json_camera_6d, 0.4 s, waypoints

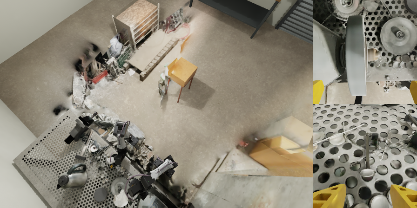R -437 564 1489, -74 59 34, -48 -80 35, 47. L -145 649 1165, -31 68 67, -76 -60 26, 94. Camera 1639, 0 -40 -92
{"right": {"position": [-0.437, 0.564, 1.489], "rotation": [-0.478, -0.100, -0.873, -0.478, -0.804, 0.354], "gripper": 0.047}, "left": {"position": [-0.145, 0.649, 1.165], "rotation": [-0.579, 0.426, -0.695, -0.755, -0.602, 0.260], "gripper": 0.094}}

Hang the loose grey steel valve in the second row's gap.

{"right": {"position": [-0.467, 0.591, 1.516], "rotation": [-0.481, -0.102, -0.871, -0.463, -0.814, 0.351], "gripper": 0.047}, "left": {"position": [-0.144, 0.649, 1.165], "rotation": [-0.578, 0.426, -0.696, -0.755, -0.602, 0.260], "gripper": 0.094}}
